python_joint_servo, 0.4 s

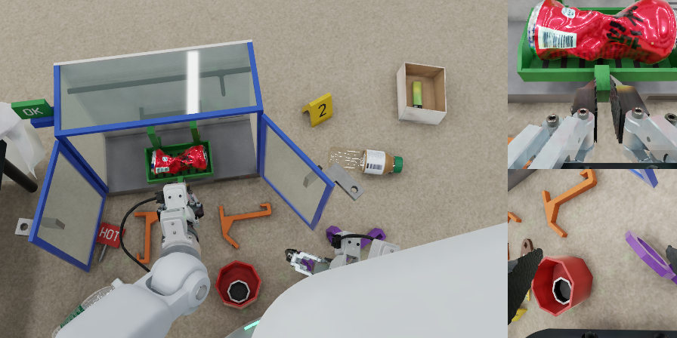R joints -42 38 -57 113 100 28 36, 274 -86 123, 54 29 -79, -32 -80 -51, 99. L joints 36 -54 46 -84 -60 -6 -42, 498 126 103, 81 -10 -57, -12 -99 0, 12. Camera 103 66 1172, 34 -9 -94, -25 -97 0
right.servo_j([-0.737, 0.663, -0.996, 1.966, 1.748, 0.492, 0.631])
right.gripper.move(0.099)
left.servo_j([0.626, -0.949, 0.809, -1.467, -1.044, -0.110, -0.729])
left.gripper.move(0.012)

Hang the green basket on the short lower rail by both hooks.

right.servo_j([-0.966, 0.726, -0.731, 1.942, 2.082, 0.642, 0.581])
right.gripper.move(0.101)
left.servo_j([0.623, -0.949, 0.807, -1.465, -1.046, -0.108, -0.728])
left.gripper.move(0.000)
